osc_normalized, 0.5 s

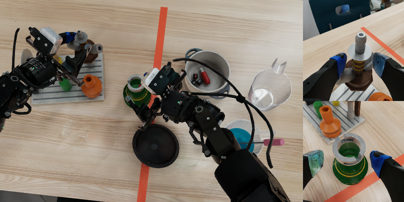R 352 38 85, 43 78 -45, 88 -48 0, 63. L 426 173 142, 80 -54 -28, -56 -83 0, 37. Camera 58 -32 897, 31 4 -95, 12 -99 0

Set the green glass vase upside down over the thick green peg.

[0.017, 0.023, -0.011, 0.016, 0.008, 0.007, 0.44, -0.159, 0.099, 0.060, 0.000, 0.011, 0.014, 0.17]
